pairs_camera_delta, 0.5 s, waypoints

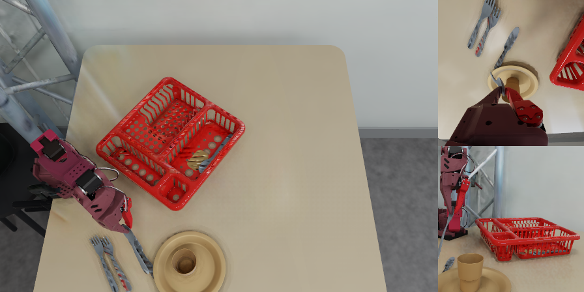R -183 159 777, 26 63 73, 44 -75 49, 4. Camera 912, -1 -44 -90

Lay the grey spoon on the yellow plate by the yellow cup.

position x=+29 y=+47 z=+16 rotation rx=-19.1 ry=-9.5 rz=-22.2 grip=-4
